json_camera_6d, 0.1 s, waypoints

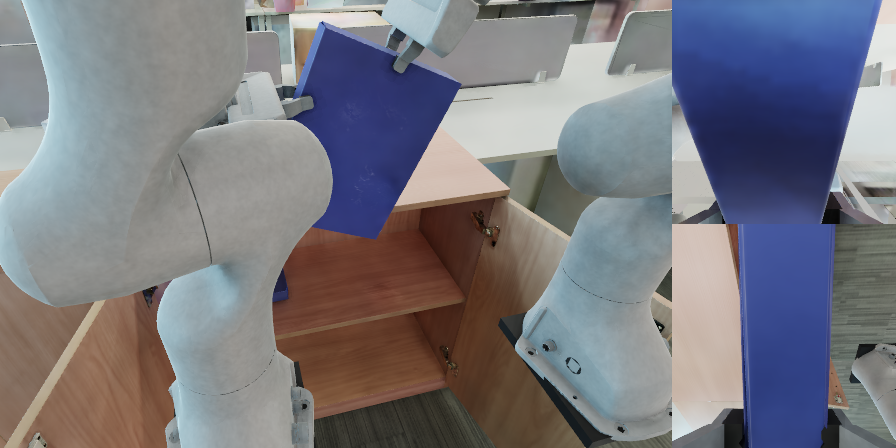R 87 -247 614, -51 75 43, 21 59 -78, 36. L -51 -191 617, 96 -24 11, -24 -58 78, 35. Camera 941, 0 -80 -59
{"right": {"position": [0.087, -0.247, 0.614], "rotation": [0.836, 0.302, 0.458, 0.212, 0.592, -0.777], "gripper": 0.036}, "left": {"position": [-0.051, -0.191, 0.617], "rotation": [0.123, 0.778, 0.616, -0.238, -0.579, 0.780], "gripper": 0.035}}

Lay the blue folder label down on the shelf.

{"right": {"position": [0.079, -0.240, 0.621], "rotation": [0.831, 0.293, 0.473, 0.240, 0.578, -0.780], "gripper": 0.007}, "left": {"position": [-0.052, -0.192, 0.621], "rotation": [0.119, 0.780, 0.614, -0.247, -0.576, 0.780], "gripper": 0.000}}
